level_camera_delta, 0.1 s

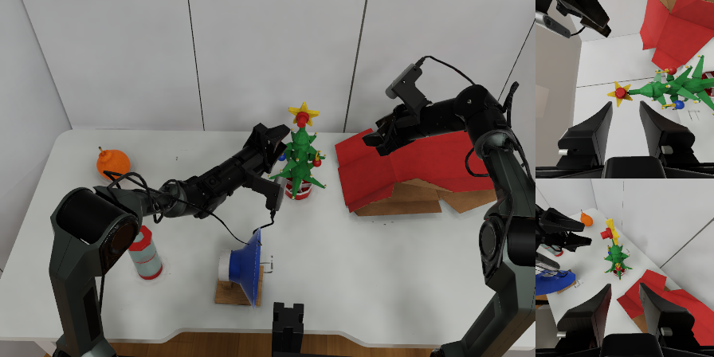R 217 691 659, -55 70 44, 63 0 78, 45. L 29 720 665, 69 7 72, -10 99 0, 44. Camera 980, 0 79 62, 100 0 0

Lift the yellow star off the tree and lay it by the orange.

R500500500500500500501 L503494501502501498499
